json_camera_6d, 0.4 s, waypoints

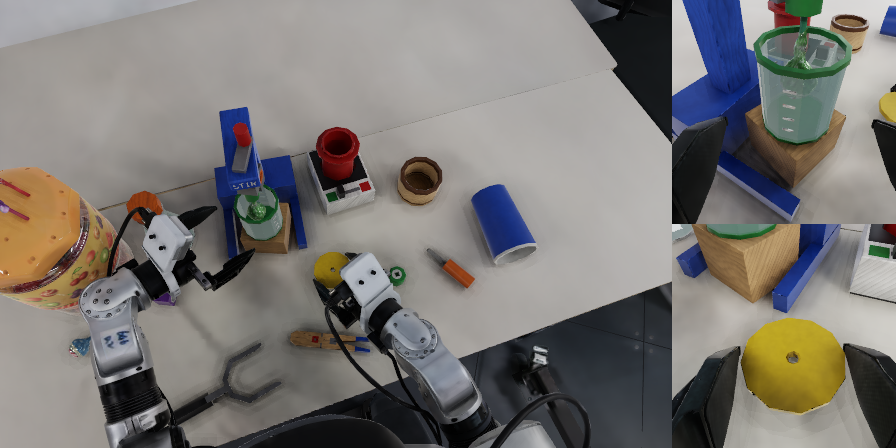R -1 69 669, -59 -47 65, 77 -58 28, 57. L -150 12 629, 72 -50 48, 67 68 -30, 80. Camera 680, 0 -40 -92
{"right": {"position": [-0.001, 0.069, 0.669], "rotation": [-0.244, -0.665, -0.706, 0.767, -0.578, 0.280], "gripper": 0.057}, "left": {"position": [-0.150, 0.012, 0.629], "rotation": [0.174, -0.533, -0.828, 0.669, 0.681, -0.298], "gripper": 0.080}}

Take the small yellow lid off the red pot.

{"right": {"position": [-0.003, 0.071, 0.668], "rotation": [-0.232, -0.669, -0.706, 0.765, -0.574, 0.292], "gripper": 0.046}, "left": {"position": [-0.150, 0.012, 0.629], "rotation": [0.173, -0.534, -0.827, 0.670, 0.680, -0.299], "gripper": 0.081}}
